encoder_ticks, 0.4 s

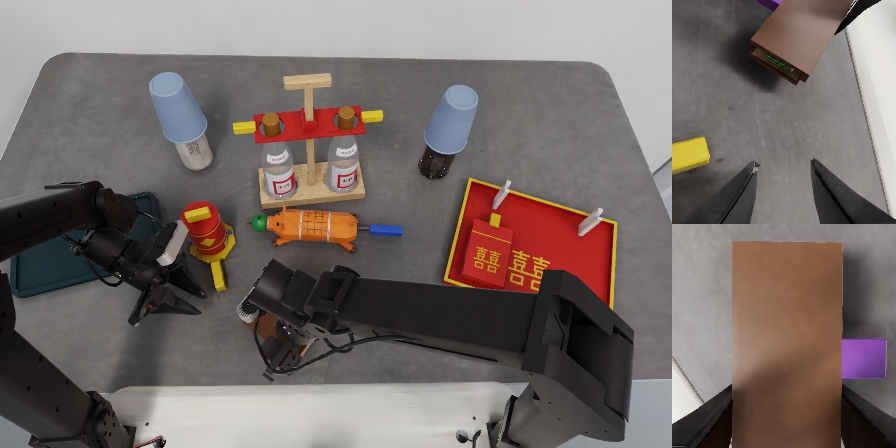R joints 64 102 64 -35 -3 8, 155 38 42, 4 27 -96, 83 -54 -12, 53. L joints 3 103 55 -67 40 99, 207 199 57, -31 -67 -68, -93 7 36, 31. Camera -2 -12 747, 46 -3 -89, -1 -100 3
2780,3212,2779,1646,2015,2143,53,2082,3218,2679,1285,2503,3169,31

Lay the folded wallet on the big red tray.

2741,3087,2688,1561,2032,2552,12,1902,3147,2762,1267,2257,2675,31
